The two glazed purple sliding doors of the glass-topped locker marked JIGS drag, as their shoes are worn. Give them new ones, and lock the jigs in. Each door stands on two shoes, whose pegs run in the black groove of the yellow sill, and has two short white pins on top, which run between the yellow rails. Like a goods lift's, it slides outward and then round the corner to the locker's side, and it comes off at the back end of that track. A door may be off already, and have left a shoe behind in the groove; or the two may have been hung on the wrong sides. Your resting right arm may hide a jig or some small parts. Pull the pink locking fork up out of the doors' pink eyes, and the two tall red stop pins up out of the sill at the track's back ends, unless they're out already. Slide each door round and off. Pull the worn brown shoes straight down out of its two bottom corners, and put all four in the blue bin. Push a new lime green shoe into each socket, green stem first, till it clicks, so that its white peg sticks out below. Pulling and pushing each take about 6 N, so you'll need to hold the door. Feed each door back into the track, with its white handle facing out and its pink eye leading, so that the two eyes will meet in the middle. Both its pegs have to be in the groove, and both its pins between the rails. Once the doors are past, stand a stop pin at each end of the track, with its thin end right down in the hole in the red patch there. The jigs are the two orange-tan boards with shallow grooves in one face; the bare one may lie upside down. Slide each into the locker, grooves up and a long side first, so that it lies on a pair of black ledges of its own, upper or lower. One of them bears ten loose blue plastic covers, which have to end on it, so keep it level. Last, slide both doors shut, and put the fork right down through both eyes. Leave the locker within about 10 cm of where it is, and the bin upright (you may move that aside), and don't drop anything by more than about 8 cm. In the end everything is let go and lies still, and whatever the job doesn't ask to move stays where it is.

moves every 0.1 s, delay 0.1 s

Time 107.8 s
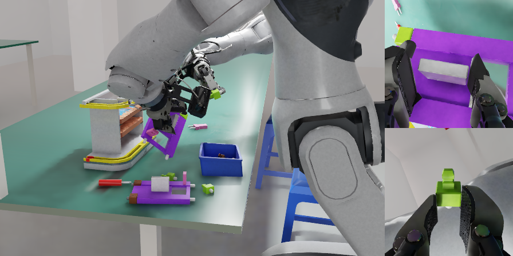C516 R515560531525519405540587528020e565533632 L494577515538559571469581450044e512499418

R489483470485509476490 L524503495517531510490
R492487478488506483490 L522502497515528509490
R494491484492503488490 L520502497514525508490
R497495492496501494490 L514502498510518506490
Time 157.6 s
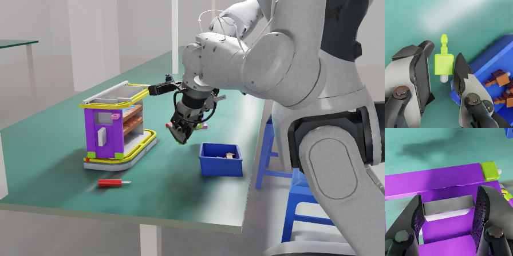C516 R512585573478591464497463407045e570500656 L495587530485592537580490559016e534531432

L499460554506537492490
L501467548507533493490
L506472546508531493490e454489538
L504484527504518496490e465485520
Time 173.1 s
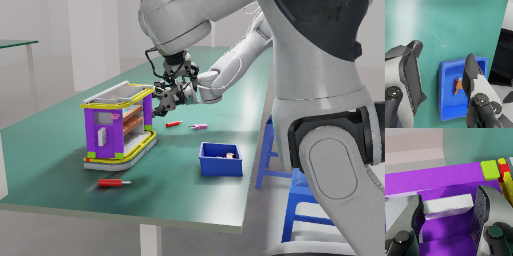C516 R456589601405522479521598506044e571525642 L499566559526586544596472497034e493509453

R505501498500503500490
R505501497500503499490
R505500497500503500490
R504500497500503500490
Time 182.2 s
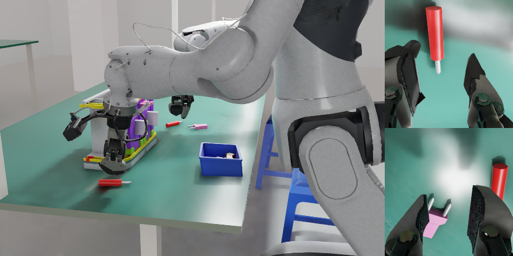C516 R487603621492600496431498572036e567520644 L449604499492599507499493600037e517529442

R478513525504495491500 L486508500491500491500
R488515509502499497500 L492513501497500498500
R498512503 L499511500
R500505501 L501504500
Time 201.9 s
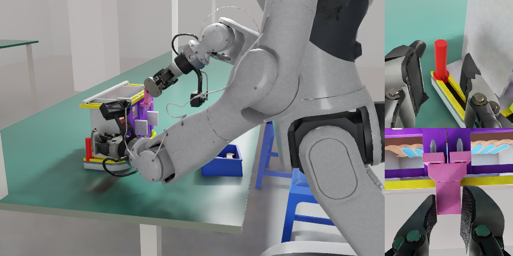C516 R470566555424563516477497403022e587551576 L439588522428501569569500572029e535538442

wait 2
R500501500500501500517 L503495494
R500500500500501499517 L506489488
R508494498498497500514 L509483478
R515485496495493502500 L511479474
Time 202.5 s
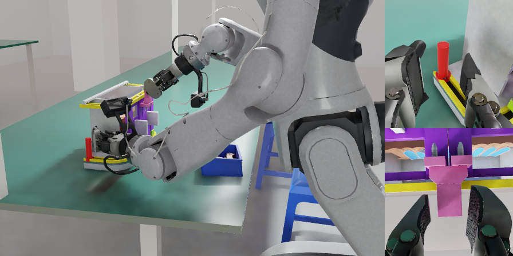C516 R471566554424564514479496402036e588551577 L441584518428500570570499572029e537536437

R525486507493490498500 L510482478
R531491517493488493500 L508487484
R529499536495489487500e514500521 L504494492
R526508545497489483500e503500519 L501499497
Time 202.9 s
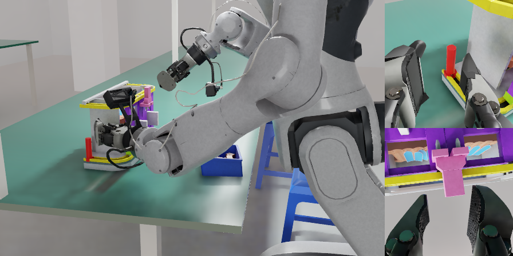C516 R483564559431572493496487401036e594551584 L444578511428501569569500572029e540532430

R517506540498494488500
R510503530500497492500
R505501514500498496500
R500498507
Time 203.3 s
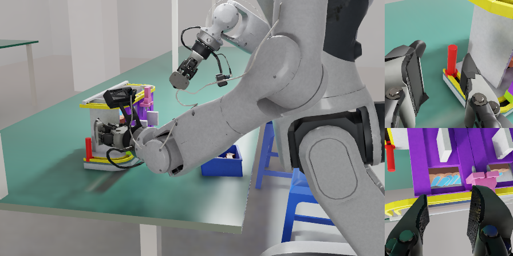C516 R488566571443581487501485401036e594551589 L444578511428501569569500572029e540532429

hold
hold
hold
hold
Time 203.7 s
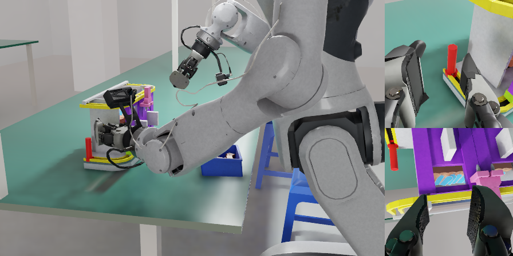C516 R488566571442581487502485401036e594551590 L444578511428501569569500572029e540532429

hold
hold
hold
hold
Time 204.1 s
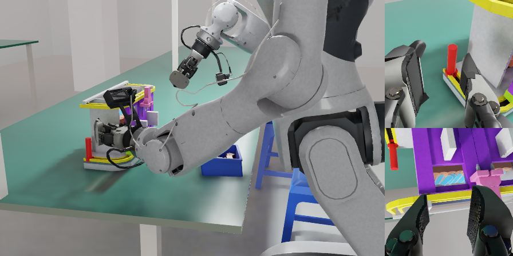C516 R488566571442581487502485401036e594551590 L444578511428501569569500572029e540532429

hold
hold
hold
hold
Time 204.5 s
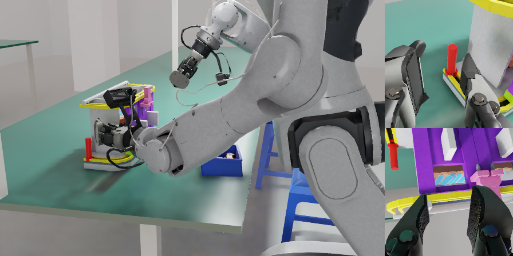C516 R488566571442581487501485401036e594551590 L444578511428501569569500572029e540532429

hold
hold
hold
hold
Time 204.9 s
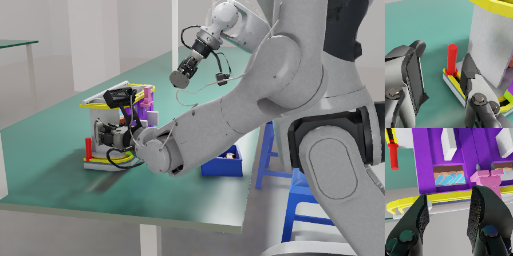C516 R488566571442581487501485401036e594551590 L444578511428501569569500572029e540532429

done
